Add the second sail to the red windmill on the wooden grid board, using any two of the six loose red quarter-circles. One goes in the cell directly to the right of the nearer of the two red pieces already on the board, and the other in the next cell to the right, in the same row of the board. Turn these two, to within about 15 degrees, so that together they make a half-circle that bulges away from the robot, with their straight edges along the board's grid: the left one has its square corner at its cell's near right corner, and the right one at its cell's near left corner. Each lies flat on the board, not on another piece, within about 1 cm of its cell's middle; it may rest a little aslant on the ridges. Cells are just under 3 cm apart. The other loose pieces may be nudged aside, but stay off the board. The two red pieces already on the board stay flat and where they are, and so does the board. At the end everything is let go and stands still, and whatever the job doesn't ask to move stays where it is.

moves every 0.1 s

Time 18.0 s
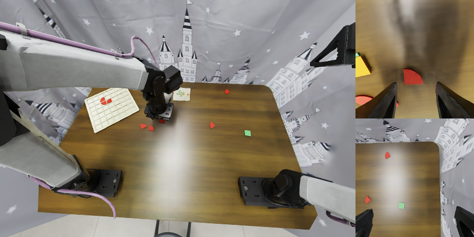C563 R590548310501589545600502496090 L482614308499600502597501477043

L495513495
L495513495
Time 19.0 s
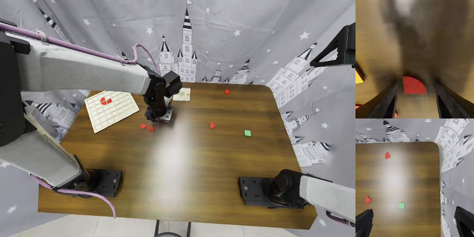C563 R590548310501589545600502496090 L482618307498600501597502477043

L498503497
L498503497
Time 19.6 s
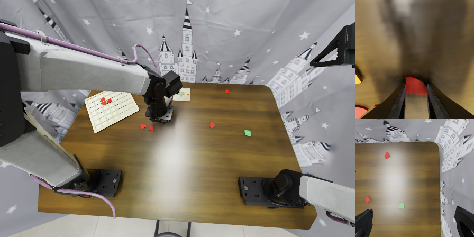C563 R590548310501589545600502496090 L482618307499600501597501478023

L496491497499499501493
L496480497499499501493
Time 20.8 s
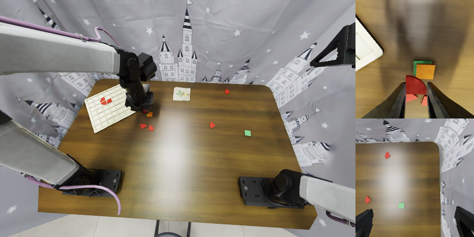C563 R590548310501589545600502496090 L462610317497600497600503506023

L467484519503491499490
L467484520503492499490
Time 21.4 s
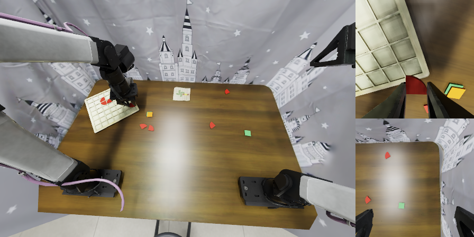C563 R590548310501589545600502496090 L445608325498600498597502524023

L467492521502491500490
L467494521501491500490
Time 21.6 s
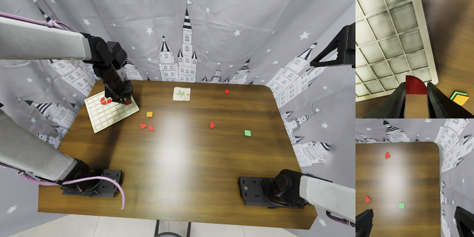C563 R590548310501589545600502496090 L440608329498600499596502530023

L467497521501491500504
L466498520500492500500
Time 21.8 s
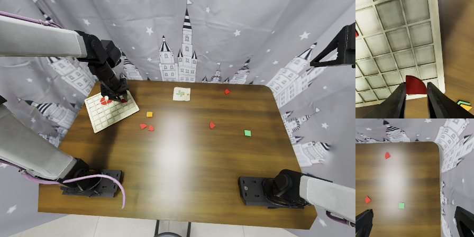C563 R590548310501589545600502496090 L435609332499600499593502535023

L466499520501492500490
L468500519501492500490
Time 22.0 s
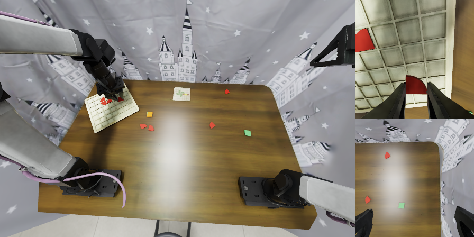C563 R590548310501589545600502496090 L429609334499600498591502541023

L478499514501495500490
L482499514501496500504
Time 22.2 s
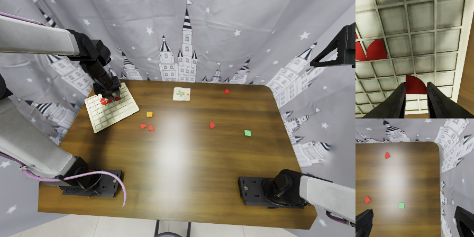C563 R590548310501589545600502496090 L425610336499600498590502544023

L484499513502497500500
L484500514502496500490
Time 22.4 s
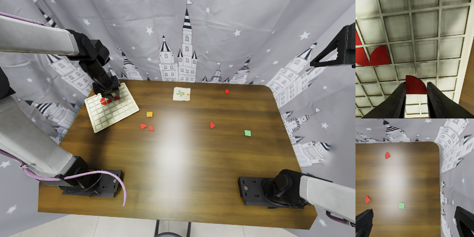C563 R590548310501589545600502496090 L424611337499600497589502546023

L484500512502496500490
L488498512502497500490
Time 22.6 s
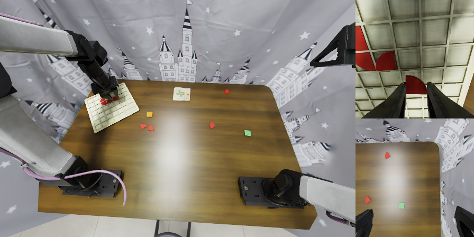C563 R590548310501589545600502496090 L421612338499600497587503548023

L491498512503497500504
L492499511503497500500
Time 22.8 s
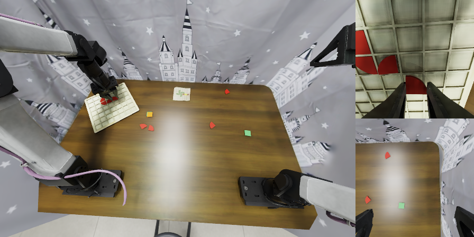C563 R590548310501589545600502496090 L421613338499600497587503549023

L492501511503496500490
L491502511502495501490
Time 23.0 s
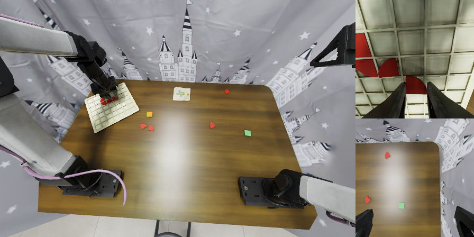C563 R590548310501589545600502496090 L420614339499600497586503550023

L492502511502494501490
L493499510503496500504
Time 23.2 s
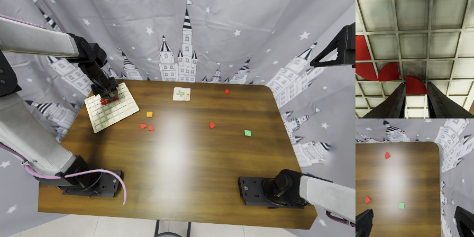C563 R590548310501589545600502496090 L419615339499600496585503552023

L494497509503497500500
L494495509503498500490
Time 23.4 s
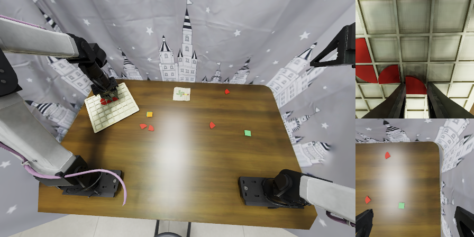C563 R590548310501589545600502496090 L419615339499600497585503553023

L496495508503498500490
L496495507503498500490
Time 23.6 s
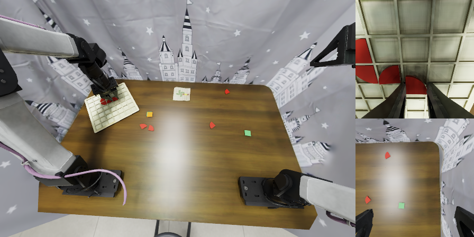C563 R590548310501589545600502496090 L419615339499600497585503553023

L496495507503499500504
L497495507
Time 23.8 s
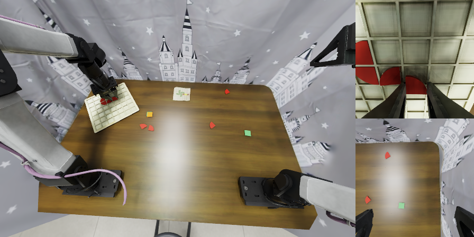C563 R590548310501589545600502496090 L418615340499600498584502554023

L498495505502499500490
L500497504
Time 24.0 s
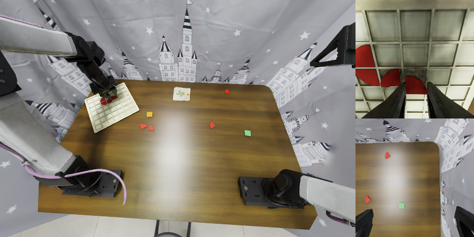C563 R590548310501589545600502496090 L418614341499600499584502554023

L500498501
L500499500500500500504
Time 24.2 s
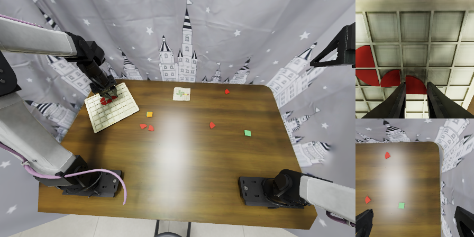C563 R590548310501589545600502496090 L418614341499600499584502554023

hold
L499501500500497500490
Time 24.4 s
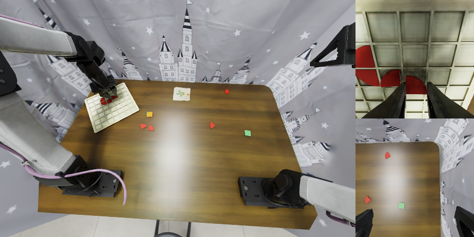C563 R590548310501589545600502496090 L418614341499600499584502554023

L498502500500494500490
L498504500500494500490
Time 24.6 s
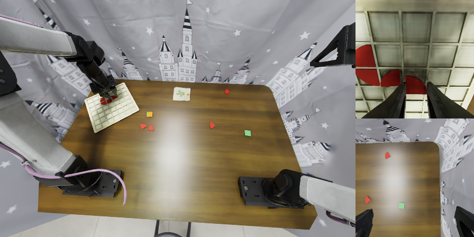C563 R590548310501589545600502496090 L418614341499600499583502556023

L499506500500496500504
L500506499
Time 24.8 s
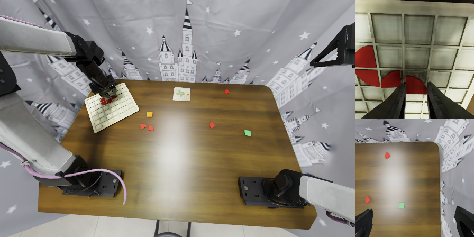C563 R590548310501589545600502496090 L417614342499600500581501558023

L500506498499499500490
L500506497
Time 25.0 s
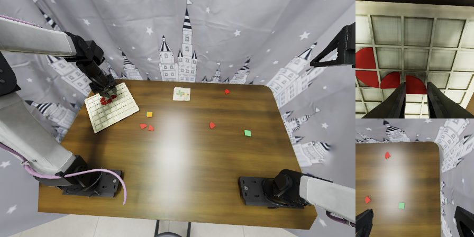C563 R590548310501589545600502496090 L417614342499600500581501558023

L500506496
L500506496498500500504
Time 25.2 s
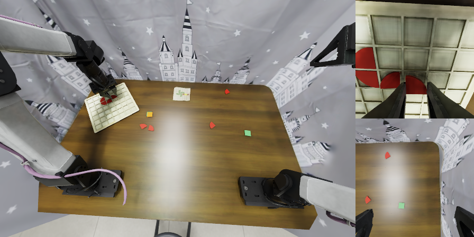C563 R590548310501589545600502496090 L417614342499600500581501559023

L500506496
L500506496498500500490
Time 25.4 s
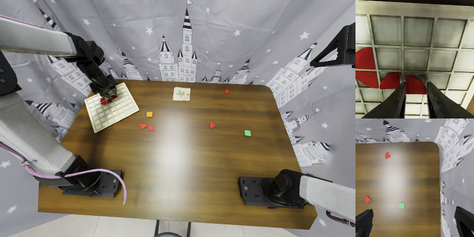C563 R590548310501589545600502496090 L417615342499600500581501559023

L500505496
L500503497
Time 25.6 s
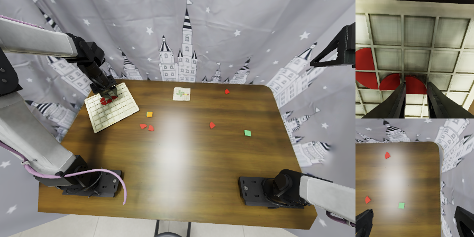C563 R590548310501589545600502496090 L417615342499600499581501559023

L500502497499500500504
hold
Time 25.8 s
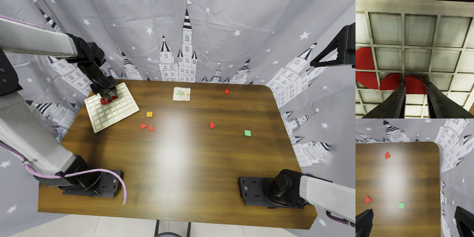C563 R590548310501589545600502496090 L417616342499600499581502559023

L500501498500500500490
hold
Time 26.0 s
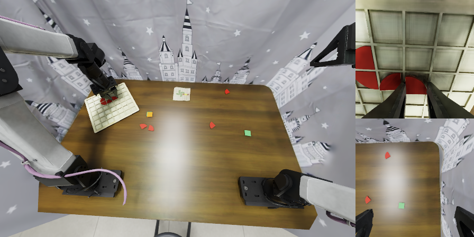C563 R590548310501589545600502496090 L417616341499600499581502559023

hold
L500498502500500500504
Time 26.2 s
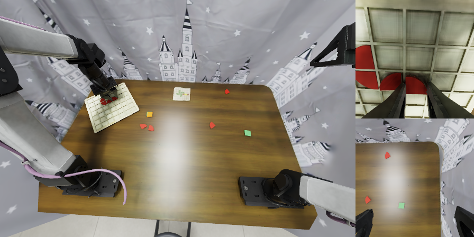C563 R590548310501589545600502496090 L417616341499600498581502559023

L500498502
L500498501500500500490
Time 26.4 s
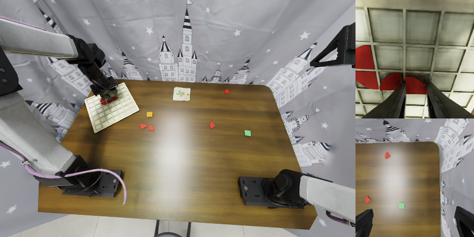C563 R590548310501589545600502496090 L417616341499600498581502559023

L500498501
L500498501500500500504
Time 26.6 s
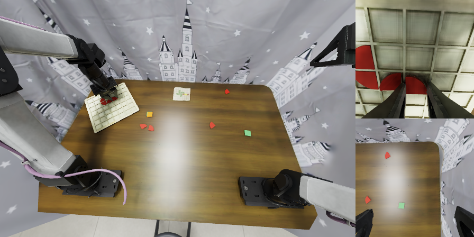C563 R590548310501589545600502496090 L417616341499600498581502559023

L500498501
L500498501500500500490
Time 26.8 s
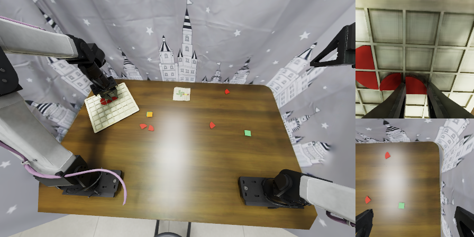C563 R590548310501589545600502496090 L417616341499600499581502559023

hold
L500499500500500500504
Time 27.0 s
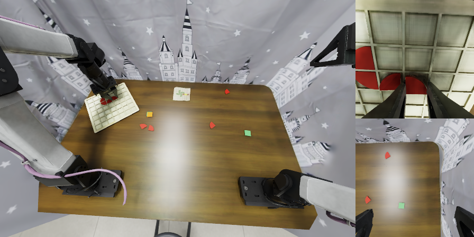C563 R590548310501589545600502496090 L417616341499600499581502559023

hold
L500500500500500500490
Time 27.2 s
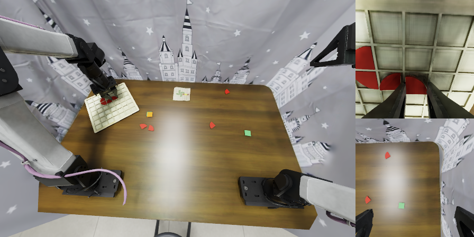C563 R590548310501589545600502496090 L417616341499600499581502559023

L500500500500500500514
L500500500500500500510
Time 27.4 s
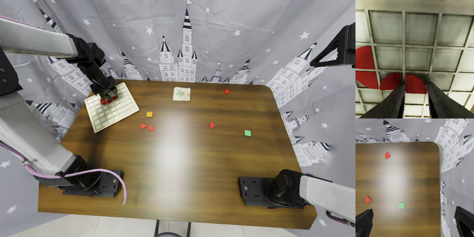C563 R590548310501589545600502496090 L417616341499600499581502559030

L500500500500500500507
hold
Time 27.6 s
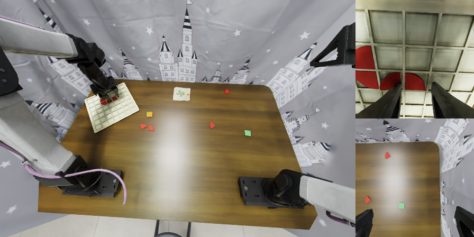C563 R590548310501589545600502496090 L417616341499600499581502559033

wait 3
L500497500
L500493500
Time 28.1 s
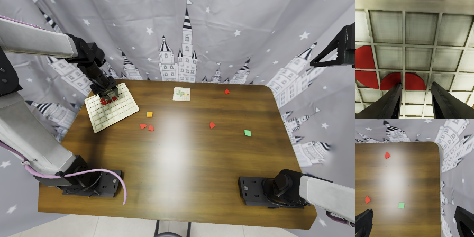C563 R590548310501589545600502496090 L417616341499600498581502559033

L500476499
L500459497
